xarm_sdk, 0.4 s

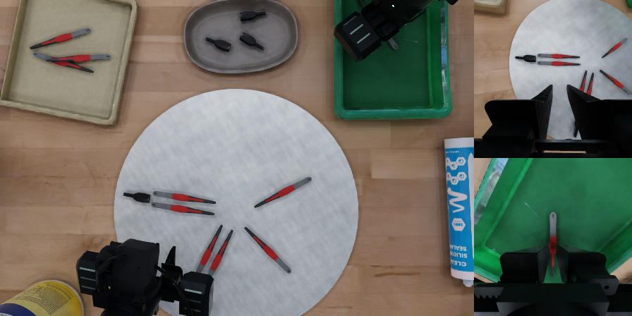R 223 -242 15, -1 0 -100, -60 80 0, 8. L -133 104 58, 45 -20 -87, -16 -98 14, 22. Camera -2 -15 704, 2 1 -100, -1 -100 -1
right.set_servo_cartesian([223.3, -241.5, 14.7, 179.9, -0.6, -142.9])
right.set_gripper_position(87)
left.set_servo_cartesian([-132.8, 103.6, 58.1, 170.7, -28.1, -4.7])
left.set_gripper_position(237)

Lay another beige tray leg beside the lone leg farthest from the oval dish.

right.set_servo_cartesian([223.3, -241.5, 66.6, 179.9, -0.6, -142.9])
right.set_gripper_position(0)
left.set_servo_cartesian([-16.6, 162.8, 58.2, 156.8, -6.9, 34.9])
left.set_gripper_position(231)
